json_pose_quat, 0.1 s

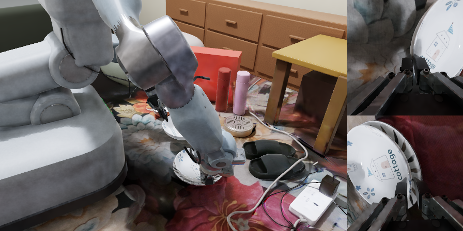R 247 -371 38, 18 44 -88, -38 -79 -48, 13. L 278 -43 98, 25 -41 -88, 42 -77 48, 4. Camera -196 -949 758, 42 74 -53, 87 -49 0
{"right": {"position": [0.247, -0.371, 0.038], "rotation": [0.243, -0.945, 0.213, -0.040], "gripper": 0.013}, "left": {"position": [0.278, -0.043, 0.098], "rotation": [0.236, 0.938, 0.244, 0.074], "gripper": 0.004}}

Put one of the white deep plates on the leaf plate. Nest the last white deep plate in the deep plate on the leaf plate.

{"right": {"position": [0.242, -0.386, 0.064], "rotation": [0.243, -0.945, 0.213, -0.041], "gripper": 0.014}, "left": {"position": [0.274, -0.070, 0.094], "rotation": [0.235, 0.945, 0.219, 0.065], "gripper": 0.000}}
